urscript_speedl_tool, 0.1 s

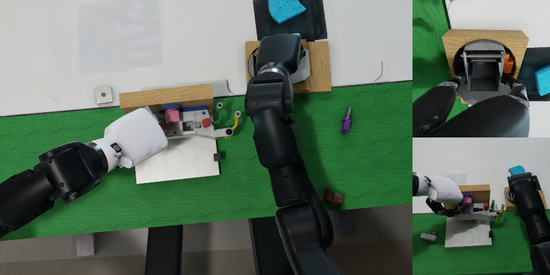R 143 1175 301, 26 97 -3, -4 4 100, 53, tips 6 87 175, 8 157 188, -6 94 121, -25 98 124, -43 98 120. L -106 1049 110, -10 99 -12, 86 14 49, 0, tips 4 124 160, 5 151 165, 14 113 108, 34 116 106, 51 119 104. Camera 1218, 0 99 13, 100 0 0

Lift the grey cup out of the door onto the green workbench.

speedl(in_tool([-0.001, -0.001, -0.053, 0.01, -0.07, -0.09]), a=5) # right
rq_move(239) # right
set_thumb([0.000, 0.000, 0.000]) # right
set_index([0.000, 0.000, 0.000]) # right
set_middle([0.000, 0.000, 0.000]) # right
set_ring([0.000, 0.000, 0.000]) # right
set_little([0.000, 0.000, 0.000]) # right
speedl(in_tool([0.000, 0.000, 0.000, 0.00, 0.00, 0.00]), a=5) # left
rq_move(255) # left
set_thumb([0.000, 0.000, 0.000]) # left
set_index([0.000, 0.000, 0.000]) # left
set_middle([0.000, 0.000, 0.000]) # left
set_ring([0.000, 0.000, 0.000]) # left
set_little([0.000, 0.000, 0.000]) # left
